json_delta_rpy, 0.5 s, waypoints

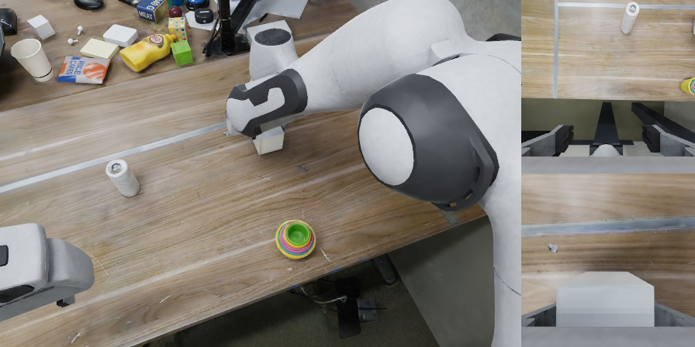R 666 -203 51, -1 3 -100, -2 -100 -3, 65. L 325 251 299, -3 -1 -100, 1 -100 1, 78. Camera 152 7 752, 49 -18 -85, -35 -94 0

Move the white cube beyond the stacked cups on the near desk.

{"right": {"position": {"x": 3.3, "y": 2.7, "z": -9.4}, "rotation": {"roll": -1.5, "pitch": -0.2, "yaw": 1.2}, "grip": 0.77}}
